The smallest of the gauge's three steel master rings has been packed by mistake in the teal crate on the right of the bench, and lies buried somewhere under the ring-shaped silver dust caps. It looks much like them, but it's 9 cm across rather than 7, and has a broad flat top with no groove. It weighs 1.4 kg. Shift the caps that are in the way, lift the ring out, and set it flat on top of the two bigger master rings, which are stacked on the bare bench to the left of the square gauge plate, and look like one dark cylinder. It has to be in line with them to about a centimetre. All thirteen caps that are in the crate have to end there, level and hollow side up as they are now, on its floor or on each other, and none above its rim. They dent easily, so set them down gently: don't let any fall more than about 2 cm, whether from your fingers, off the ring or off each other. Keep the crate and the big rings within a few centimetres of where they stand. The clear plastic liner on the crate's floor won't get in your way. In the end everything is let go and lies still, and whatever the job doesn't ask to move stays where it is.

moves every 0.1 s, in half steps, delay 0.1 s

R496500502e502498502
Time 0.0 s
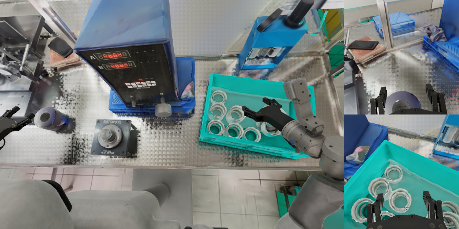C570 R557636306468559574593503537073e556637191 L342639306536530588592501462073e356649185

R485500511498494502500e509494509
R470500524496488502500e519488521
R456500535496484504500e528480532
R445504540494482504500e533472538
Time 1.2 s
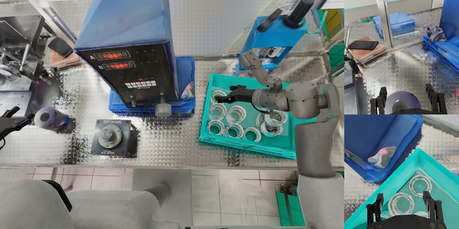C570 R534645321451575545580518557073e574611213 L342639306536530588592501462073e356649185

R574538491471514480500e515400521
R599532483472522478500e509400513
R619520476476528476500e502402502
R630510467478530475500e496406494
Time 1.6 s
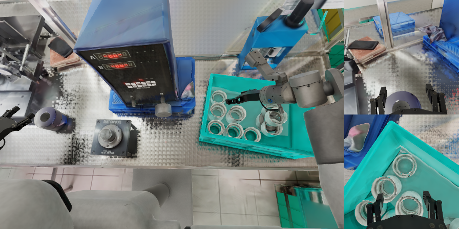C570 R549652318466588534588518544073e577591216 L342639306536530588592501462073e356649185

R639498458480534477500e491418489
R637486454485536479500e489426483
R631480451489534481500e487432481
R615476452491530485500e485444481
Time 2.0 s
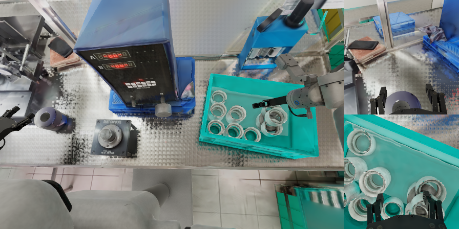C570 R575652310486595527598508520073e576575214 L342639306536530588592501462073e356649185

R595474457493526486500e487456483
R570478465495520490500e489468487
R543486477498512494500e493482490
R519494491e498492496
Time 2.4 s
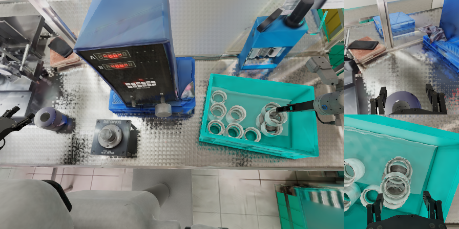C570 R592648302498597525600501504073e573567211 L342639306536530588592501462073e356649185

R506498498
R504500498
R504500498
hold
hold
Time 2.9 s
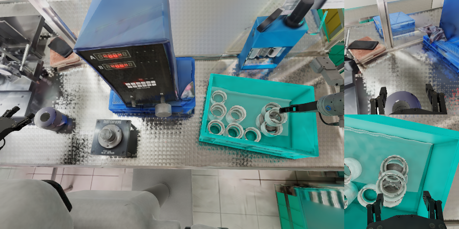C570 R594647301499597524600500502073e573566211 L342639306536530588592501462073e356649185

hold
hold
R502512500500500500460
R502524500500500500460
R498532500500500500470
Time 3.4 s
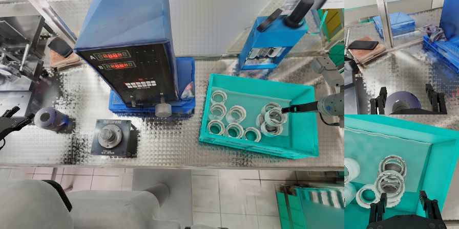C570 R594648301500597524600500502051e573566211 L342639306536530588592501462073e356649185

R496532500500498500489e501500508
R494530502e499496510
R500524498
R498522500
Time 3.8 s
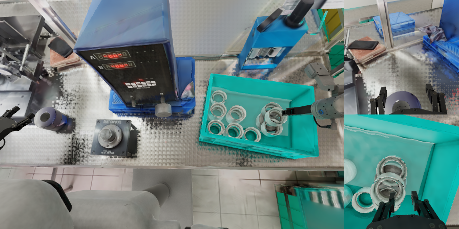C570 R594654301500597524600499502031e573567212 L342639306536530588592501462073e356649185

R498526502
R498530500
R498528500e501500510
R498524500e499498510
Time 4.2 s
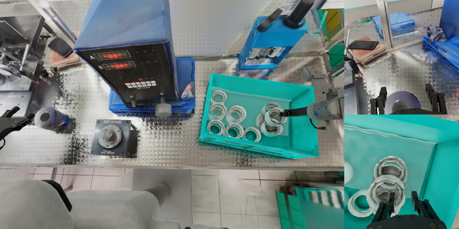C570 R594659302500597525600500503031e574569213 L342639306536530588592501462073e356649185

R502520498
R500516502
R498512502500500502469
R498504502500500502469
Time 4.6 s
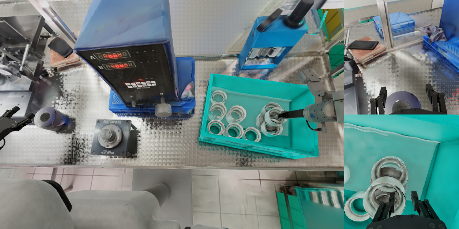C570 R595663301500597524600500502024e574569214 L342639306536530588592501462073e356649185

R496500502500500500482
R496500502502500500490
R496500502502500502490
R496500500500500502490
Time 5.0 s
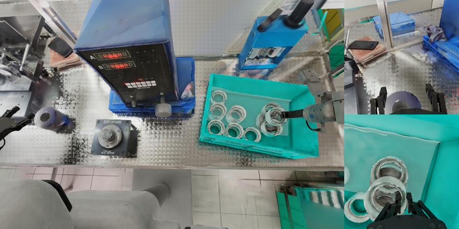C570 R595663301500597524600500502011e574569214 L342639306536530588592501462073e356649185

R498490500
R500482502
R488468507
R475460510
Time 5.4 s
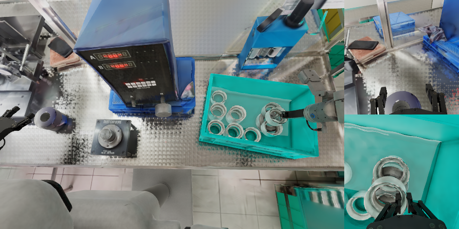C570 R594661301499597523600501502011e574568214 L342639306536530588592501462073e356649185

R479472510e492476499
R492486507e494484500
R502498500
hold
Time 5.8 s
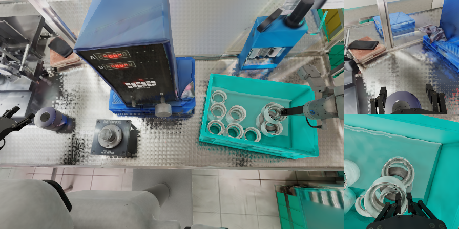C570 R591657302499597524600501502011e573565214 L342639306536530588592501462073e356649185

hold
R484498507500496498490e498494504
R442500524502484498490e495488516
R390506540502472500490e492480531
R358514538500466500490e489480543
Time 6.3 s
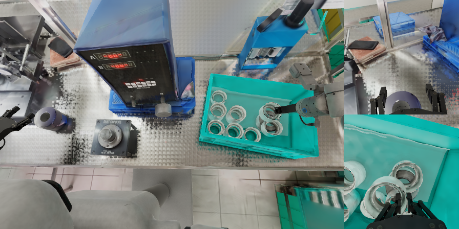C570 R583657306498597525600499509011e572564216 L342639306536530588592501462073e356649185

R361520526498466500490e489484543
R401518511498476502490e492492533
R456510501498490500490e497496514
R490502501
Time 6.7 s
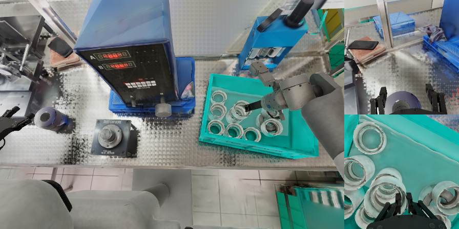C570 R560660310493597524596500528011e571561222 L342639306536530588592501462073e356649185

hold
hold
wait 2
R502508500
R502520500
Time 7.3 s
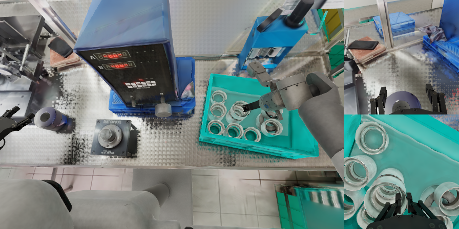C570 R560661310494597523596500528011e571562223 L342639306536530588592501462073e356649185

R500522500
R498516500e512530495
R498508502500500502518e512526493
R496502502500500502518
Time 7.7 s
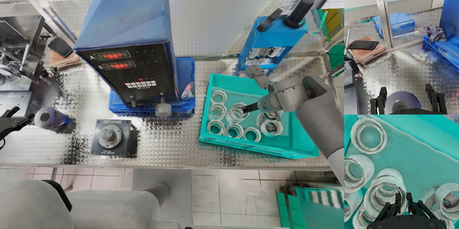C570 R560664310494597523596500528012e572564223 L342639306536530588592501462073e356649185

R500500502502500500514
R500504498
R500504498
hold
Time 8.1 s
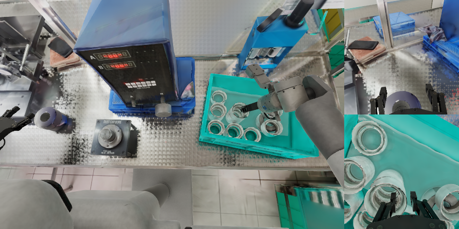C570 R560664310494597524596499528027e572565222 L342639306536530588592501462073e356649185

hold
R500470498
R500436498
R510440503
R520464505
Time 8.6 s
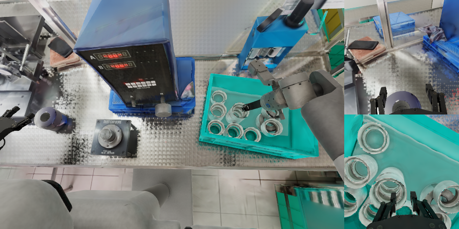C570 R560657310493597523596500528027e571563221 L342639306536530588592501462073e356649185

R516486501
R508494499
hold
hold
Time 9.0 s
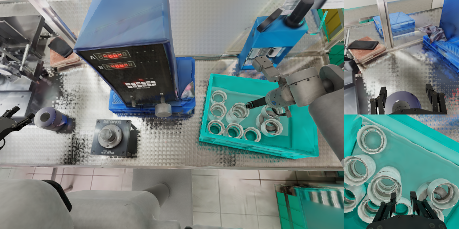C570 R562654310493597524596500528027e571561220 L342639306536530588592501462073e356649185

R519500507500504500500e502508504
R568504519502512500500e512530505
R622516524502524500500e522556504
R655532507500534502500e524572502
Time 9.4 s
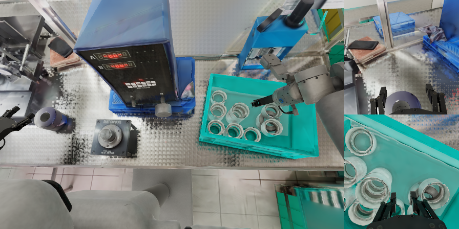C570 R571654313495597525597499523027e572565221 L342639306536530588592501462073e356649185

R649540484498536502500e520568497
R603534477496528502500e512546495
R541516487498512502500e504520498
R508504497
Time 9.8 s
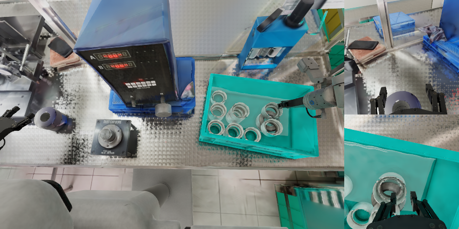C570 R596660311500597524600500503027e575576221 L342639306536530588592501462073e356649185

hold
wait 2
R500512502
R498524502
R500532498
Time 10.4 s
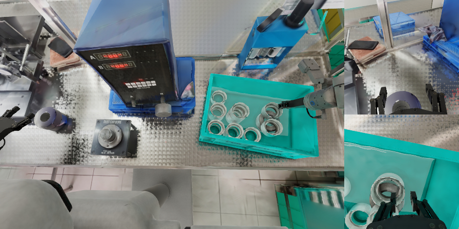C570 R596662311499597524600500503027e576576221 L342639306536530588592501462073e356649185

R500530498e497488512
R500528500e495482514
R506524496
R504524496
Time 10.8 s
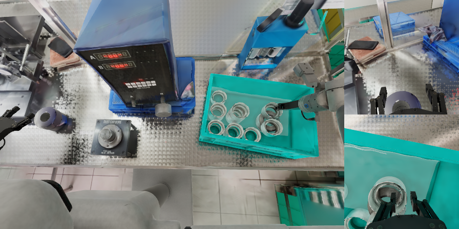C570 R596668311499597524600500503027e575576223 L342639306536530588592501462073e356649185

R502518500
R502514500
R500508500500502500473e497490508
R502502500500502500473e496488506
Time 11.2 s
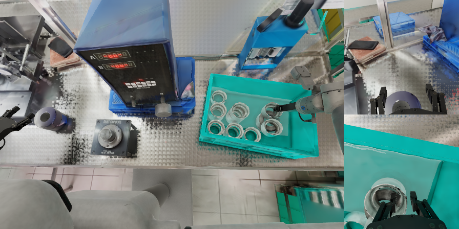C570 R596671311499597524600501502021e575576224 L342639306536530588592501462073e356649185

R504500498500500498485
R502498500500500498487
R502498502500500500487
R502500500500500500488
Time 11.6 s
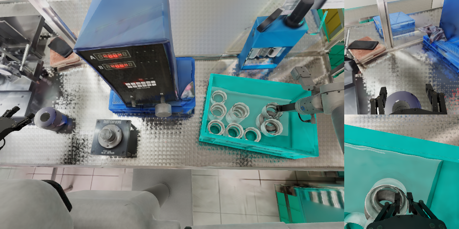C570 R596671311499597524600500502013e575575225 L342639306536530588592501462073e356649185

R502492504
R503486508
R487472517
R474460524
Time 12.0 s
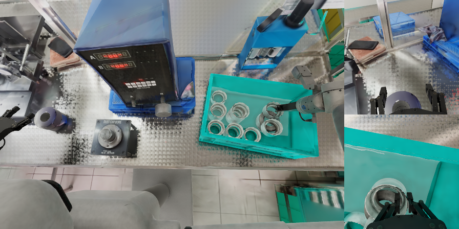C570 R596670311499597524600500502013e574574225 L342639306536530588592501462073e356649185

R479470517
R493486511
R498496502
hold
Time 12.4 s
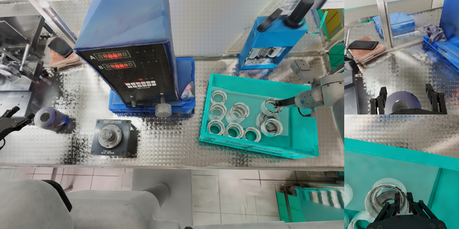C570 R593666314499597524600500502013e574572226 L342639306536530588592501462073e356649185

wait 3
R493498509e498498506
R472500526502500498490e495494518
R445506540e492492531
R423514543e489496539
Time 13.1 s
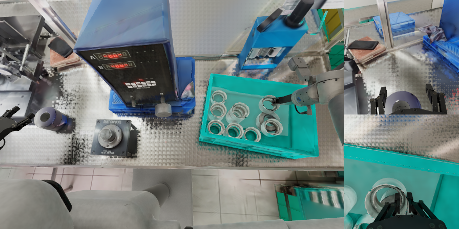C570 R590665318500597525600499501013e573572228 L342639306536530588592501462073e356649185

R424520533498496502490e489500539
R445520518e492502529
R476512506e497502514
R494504502
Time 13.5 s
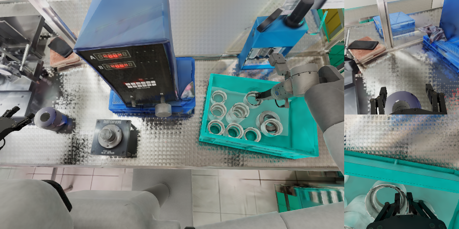C570 R577668323499597525600500502013e572571234 L342639306536530588592501462073e356649185

hold
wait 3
R500512502
R500524500
R500532496
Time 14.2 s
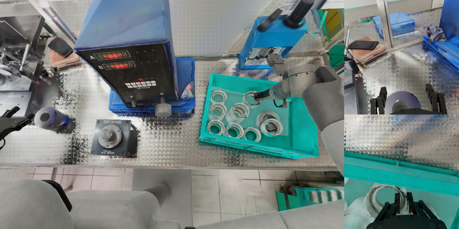C570 R577670324499597525600500502013e571571235 L342639306536530588592501462073e356649185

R500532498
R502530498
R502530498
R502532498
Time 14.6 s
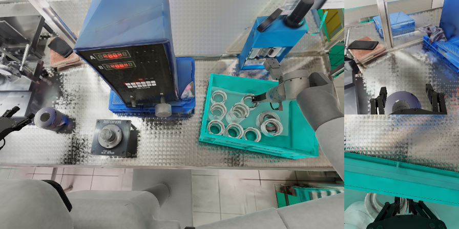C570 R576676324499597525600501502013e571573237 L342639306536530588592501462073e356649185

R502524498e504520504
R502516498e506520500
R500514498
R502510496498502500516
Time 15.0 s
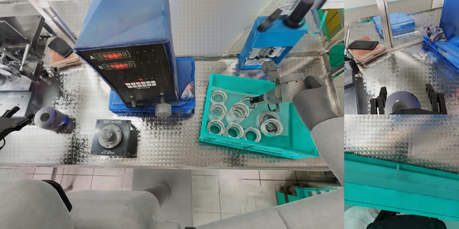C570 R576680324499597525600500503013e571575238 L342639306536530588592501462073e356649185

R502504498498502500516
R502500500500500498513
R502504496
R500504494
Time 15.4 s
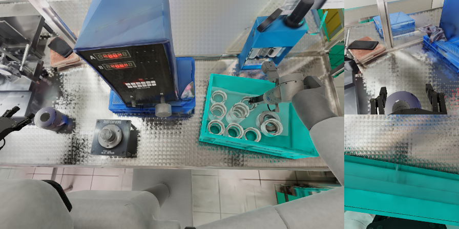C570 R576680324499597525600500502027e571575239 L342639306536530588592501462073e356649185

R502502496
R502502496
R502470498
R502438498
R505428484
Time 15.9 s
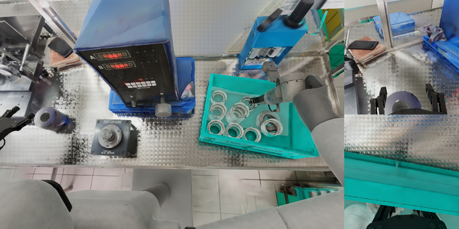C570 R577677323500597524600500502027e572576236 L342639306536530588592501462073e356649185

R511436461
R511440453
R507436457
R501460480
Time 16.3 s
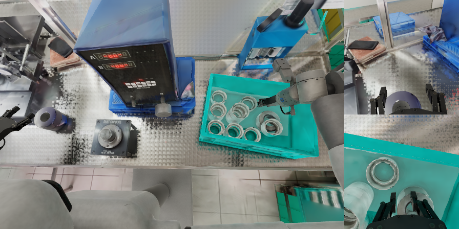C570 R580665314501597523600499502027e576579223 L342639306536530588592501462073e356649185

R498478498e499492488
R496492502e498486502
hold
hold
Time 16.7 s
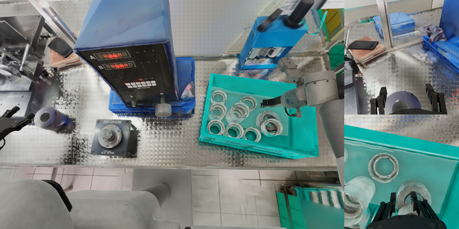C570 R580661313500597524600500502027e576580219 L342639306536530588592501462073e356649185

hold
Re498490504
R502500498e496484502
R505500492500496498500e496478498
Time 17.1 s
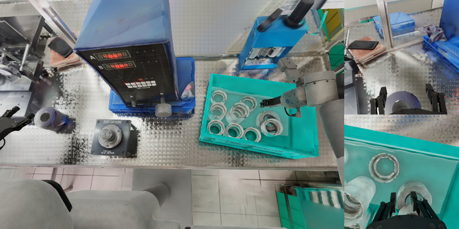C570 R580661313500597525600500502027e576578219 L342639306536530588592501462073e356649185

R511500485e496472494
R519496479500496498500e493466488
R526496470e491464483
R531496462500500496500e490462477
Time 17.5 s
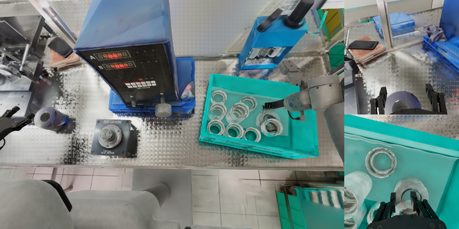C570 R582661309499597525600499505027e575573217 L342639306536530588592501462073e356649185

R537496451e490464471
R538496447500502500500e490468467
R536496445500504502500e490474467
R531498450500506502500e490478469
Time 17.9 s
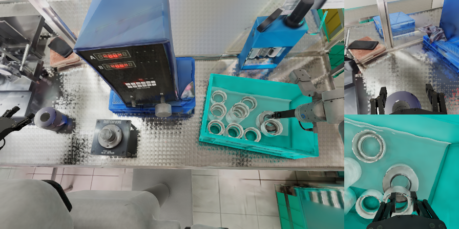C570 R589661300500597524600499505027e573566212 L342639306536530588592501462073e356649185

R523500460e492484474
R514500475e495492484
R505498490e497496492
hold
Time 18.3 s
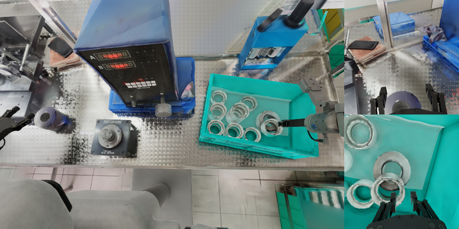C570 R593661293500597524600499503027e572564207 L342639306536530588592501462073e356649185

hold
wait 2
R500512498
R500524498
R498532498
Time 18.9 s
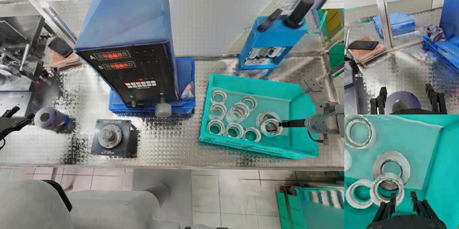C570 R593662293500597525600499503027e572564207 L342639306536530588592501462073e356649185

R496532500
R498530498
R500526498
R500524498
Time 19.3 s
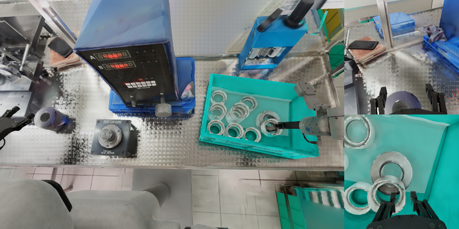C570 R592667293500597525600499503027e573566208 L342639306536530588592501462073e356649185

R500522498
R500518498
R500510498498502502472
R500506498500502502472
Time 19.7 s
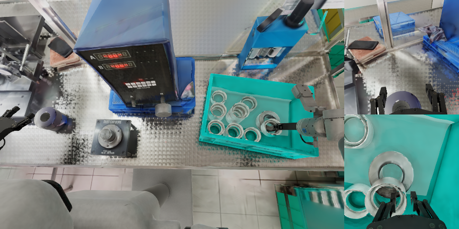C570 R592670293500597525600499503027e573568208 L342639306536530588592501462073e356649185

R500502500500500502485
R502502498500500500489e502510496
R502502500500500500489
R500502500500500500489
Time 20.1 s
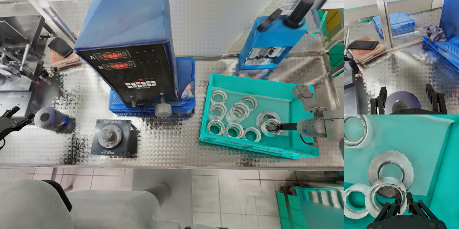C570 R592671293499597525600500502012e574568208 L342639306536530588592501462073e356649185

R500494500
R500484500
R488470495
R476460494
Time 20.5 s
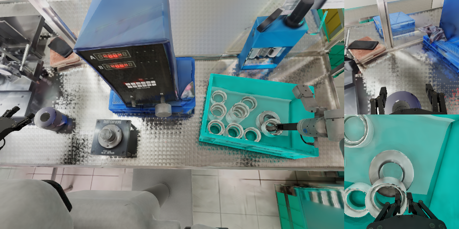C570 R592669292499597524600501502012e573568208 L342639306536530588592501462073e356649185

R482472497
R496488500
R502496500
R502496500
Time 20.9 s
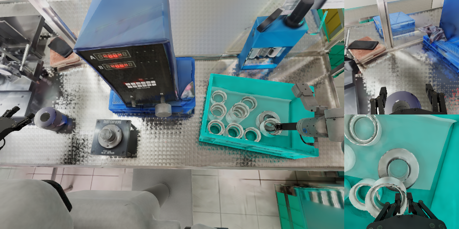C570 R589666291499597524600500502012e572565206 L342639306536530588592501462073e356649185

R502496502
R500496502
hold
hold
hold
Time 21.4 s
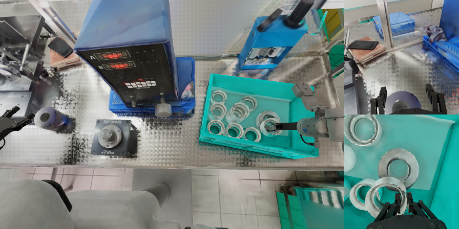C570 R589665292499597525600500502012e572565206 L342639306536530588592501462073e356649185

hold
R490504497
R479508493
R473508492
R473508492
